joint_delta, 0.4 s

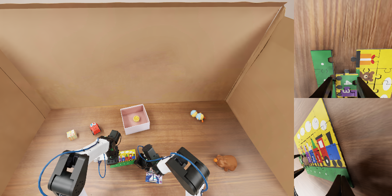R joints 38 105 33 24 -23 69, 258 32 14, 26 68 -68, -27 -63 -73, 2. L joints -17 102 56 -45 0 -112, 274 164 23, -1 -1 -100, 100 8 -1, 28. Camera -47 -32 909, 70 -3 -72, -6 -100 -1

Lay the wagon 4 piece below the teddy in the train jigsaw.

R501499497496509503501 L494504493510495494499
